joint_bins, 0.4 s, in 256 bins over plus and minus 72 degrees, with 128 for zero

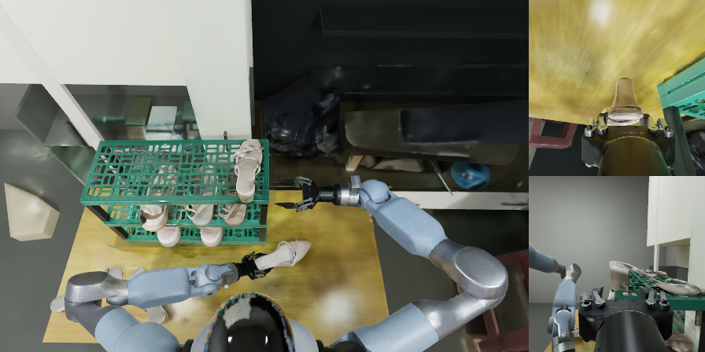R joints -131 -30 82 93 99 24 -60, 460 -58 484, 0 100 0, 100 0 1, 69. L joints 12 -38 68 -114 128 -11 12, 349 -39 93, 37 -71 -60, 88 47 0, 58. Camera 22 -17 1361, 49 0 -87, 1 -100 1

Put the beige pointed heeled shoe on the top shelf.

128 128 128 128 128 128 128 172 127 129 127 126 127 127 128 41
